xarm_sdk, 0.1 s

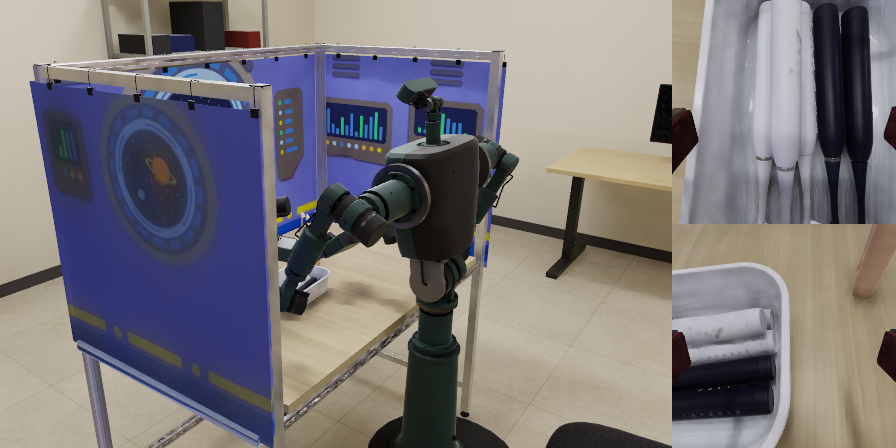R 399 -2 103, 76 15 -64, 8 -99 -14, 86. L 437 137 99, 7 -49 -87, -99 -16 1, 86. Camera -716 1440 885, 56 -76 -34, -81 -59 0
right.set_servo_cartesian([399.2, -1.9, 103.4, -167.9, -49.4, -4.4])
right.set_gripper_position(850)
left.set_servo_cartesian([437.1, 136.8, 99.2, 179.6, -29.6, -80.7])
left.set_gripper_position(850)

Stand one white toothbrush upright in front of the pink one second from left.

right.set_servo_cartesian([399.3, -2.1, 103.4, -167.9, -49.4, -4.4])
left.set_servo_cartesian([437.4, 139.6, 101.6, 179.8, -28.5, -81.8])
